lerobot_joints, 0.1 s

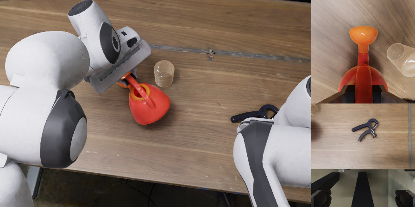R joints -1 -39 1 -158 -1 120 46, 332 -250 325, 1 -2 -100, 0 -100 2, 78. L joints -7 28 1 -114 -33 129 19, 567 131 125, -16 -40 -90, 70 -69 18, 17. Camera 25 -15 1135, 42 5 -91, 13 -99 0
{"right_j1.pos": -0.7, "right_j2.pos": -38.7, "right_j3.pos": 0.8, "right_j4.pos": -157.9, "right_j5.pos": -0.5, "right_j6.pos": 119.8, "right_j7.pos": 45.6, "right_grip.pos": 100, "left_j1.pos": -7.2, "left_j2.pos": 27.8, "left_j3.pos": 1.0, "left_j4.pos": -114.1, "left_j5.pos": -33.2, "left_j6.pos": 129.3, "left_j7.pos": 19.3, "left_grip.pos": 22}

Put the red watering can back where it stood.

{"right_j1.pos": -0.7, "right_j2.pos": -38.7, "right_j3.pos": 0.8, "right_j4.pos": -157.9, "right_j5.pos": -0.5, "right_j6.pos": 119.8, "right_j7.pos": 45.6, "right_grip.pos": 100, "left_j1.pos": -7.2, "left_j2.pos": 27.5, "left_j3.pos": 1.0, "left_j4.pos": -114.3, "left_j5.pos": -33.2, "left_j6.pos": 129.2, "left_j7.pos": 19.4, "left_grip.pos": 11}
